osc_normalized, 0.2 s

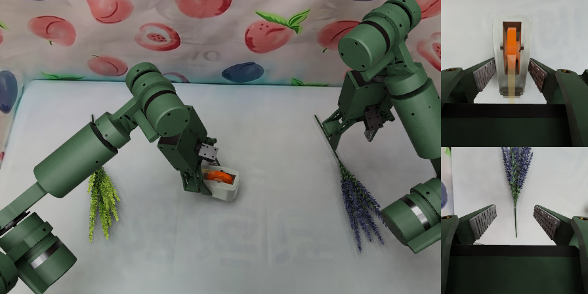R 458 -280 121, -7 -5 -100, -16 99 -4, 70. L 431 23 50, -10 -27 -96, -93 37 -1, 57. Camera 59 38 921, 46 -5 -89, -10 -99 0

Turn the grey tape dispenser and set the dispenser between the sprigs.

[0.000, 0.000, 0.000, 0.000, 0.000, 0.000, -0.69, -0.067, 0.002, -0.002, 0.014, 0.001, -0.221, 0.61]
